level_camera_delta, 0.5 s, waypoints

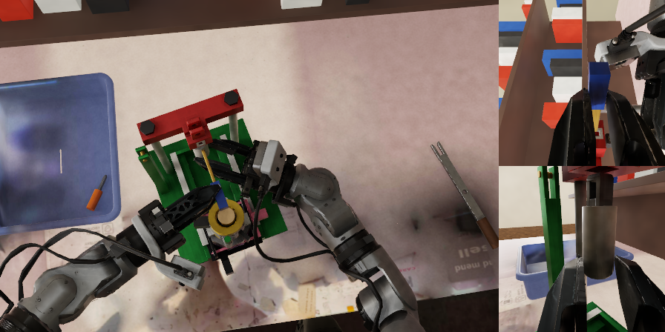R -64 772 240, -94 -21 27, 28 0 96, 22. L -46 696 163, 81 0 58, 0 100 0, 12. Camera 899, 0 96 27, 100 0 0

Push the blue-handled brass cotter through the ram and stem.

R500496500500500500478 L500499500500499500488
